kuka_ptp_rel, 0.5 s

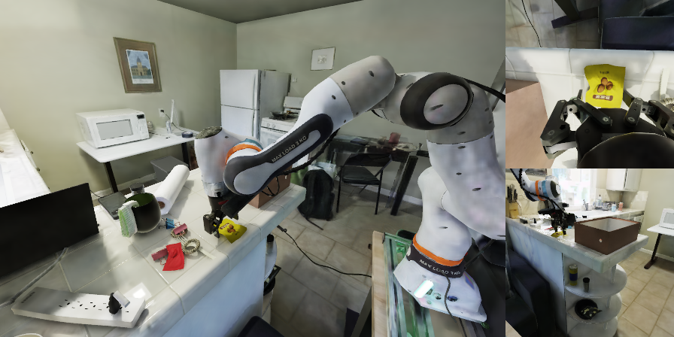R joints 26 28 0 -97 -10 120 38, 596 261 8, 0 -15 -99, 11 98 -15, 87. Camera 262 676 471, 45 -79 -42, -86 -51 2

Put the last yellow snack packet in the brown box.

PTP_REL {A1 -2.94, A2 -1.26, A3 1.50, A4 -3.68, A5 4.85, A6 5.40, A7 -4.55}
GRIP(47.1)
